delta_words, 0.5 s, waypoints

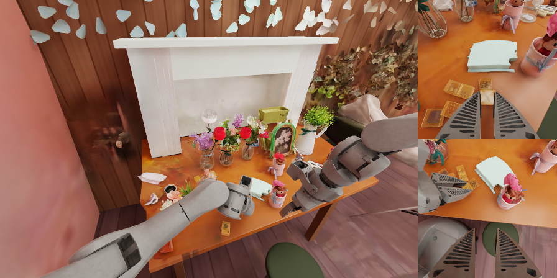R 292 560 378, -11 96 25, 90 0 43, 42. L 160 659 482, 28 80 53, 89 0 -46, 28. Base. Camera 681, 0 54 84, 100 0 0

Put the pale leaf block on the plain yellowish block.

R tipaway 0 open 1 L left 49 up 127 near 7 tipnear 1 cw 11 tipright 2 close 5 B500500500
